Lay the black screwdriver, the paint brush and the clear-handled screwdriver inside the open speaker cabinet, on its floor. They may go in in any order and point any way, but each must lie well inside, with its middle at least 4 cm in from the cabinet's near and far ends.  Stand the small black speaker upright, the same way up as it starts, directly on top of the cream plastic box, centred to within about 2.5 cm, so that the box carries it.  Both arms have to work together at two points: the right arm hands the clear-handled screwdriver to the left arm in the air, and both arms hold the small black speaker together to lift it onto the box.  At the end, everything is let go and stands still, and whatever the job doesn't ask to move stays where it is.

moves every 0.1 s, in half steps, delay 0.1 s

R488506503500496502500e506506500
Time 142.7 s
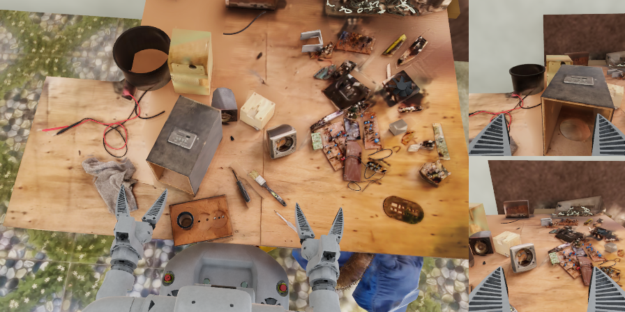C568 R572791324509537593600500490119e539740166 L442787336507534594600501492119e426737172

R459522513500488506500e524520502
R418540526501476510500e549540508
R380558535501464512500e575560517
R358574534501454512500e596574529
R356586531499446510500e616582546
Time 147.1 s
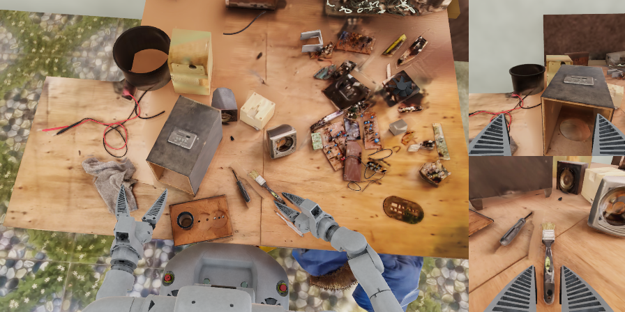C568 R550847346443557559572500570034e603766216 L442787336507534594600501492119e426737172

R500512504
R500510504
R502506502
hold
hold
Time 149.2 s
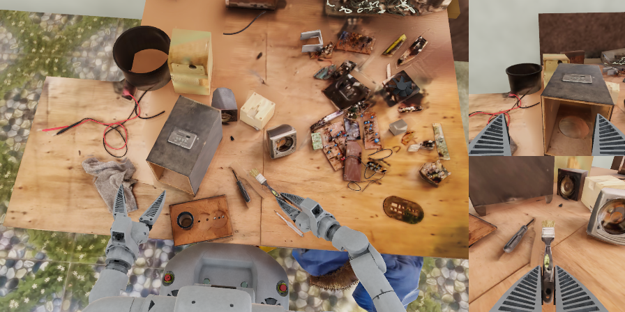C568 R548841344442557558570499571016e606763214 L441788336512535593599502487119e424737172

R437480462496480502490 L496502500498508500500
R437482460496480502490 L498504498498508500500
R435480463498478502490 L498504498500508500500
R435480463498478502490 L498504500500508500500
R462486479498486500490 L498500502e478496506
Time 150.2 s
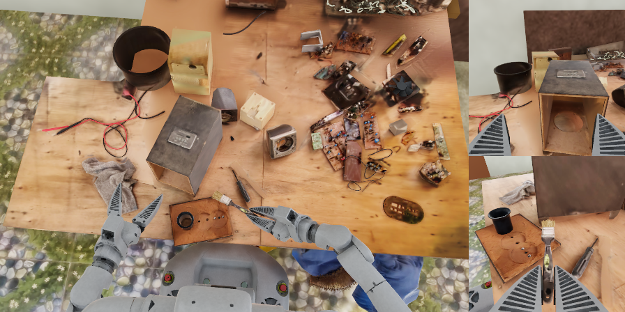C568 R520833328426557535546504589016e609761219 L439789335522537590597503475119e417736174

R444486480498492500490 L498504498498506500500
R430480477498492502490 L496502500498508500500e475496508
R459486491 L500502500500506500500e478496508
R458486497500502500490 L500504498500506500500
R442488496498508500490 L500502498500508500500
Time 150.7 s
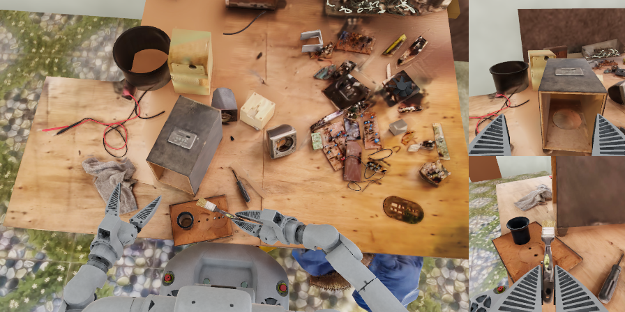C568 R508831324424557531542506590016e608764221 L438790335527537589595503470119e414735175

R425482493498508502490 L496502498498508500500
R454486499
R454486507500512500490 L498504500500506500500
R441490510498522500490 L498504498500508500500
R426484507498522504490 L496502500500508500500
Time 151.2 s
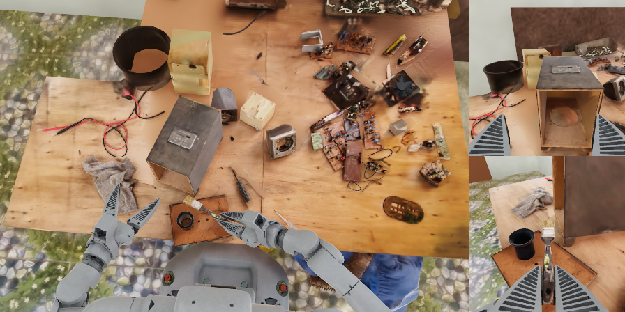C568 R494829323428558538551508585016e599771220 L437791334532538587593503465119e411735177

R429484517498528504490 L496502500498510500500
R429486523498536502490 L494504500498512500500
R451486516498524502490 L498504500498508500500
R457486519500524504490 L498504500498508500500
R456494527500534502490 L496504498498510500500
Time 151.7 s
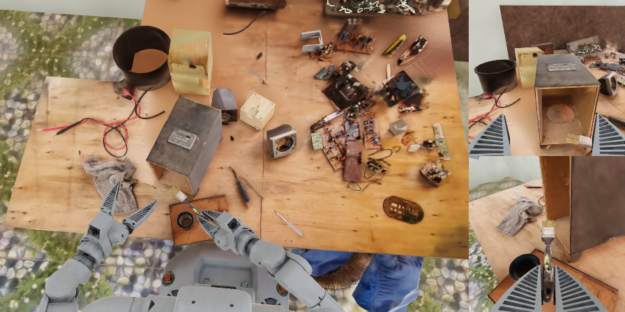C568 R480827328438557554570509571016e579780214 L437791334538540583590502457119e406735179

R446496524496538504490 L492506499498512500500
R450498530496540504490 L494504498498512500500
R456500531498540504490 L494502500500512500500
R458500531498540506490 L494502500500512500500
R462502533498540504490 L492502501500512500500e469494520
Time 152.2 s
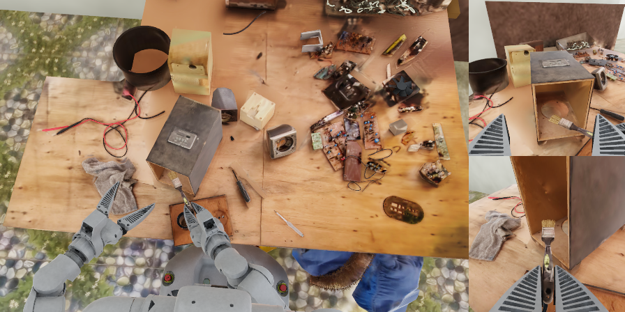C568 R469827335458557571589511543016e553782208 L435793333546541578586502448119e401735183

R462506535498540504490 L494502500498512500500e469494520
R465506539498540504490 L494504498498512500500
R469508542498540504490 L494504498498512500500
R471508548498540506490 L494504498500512500500
R474510554498540506490 L494502500500514500500
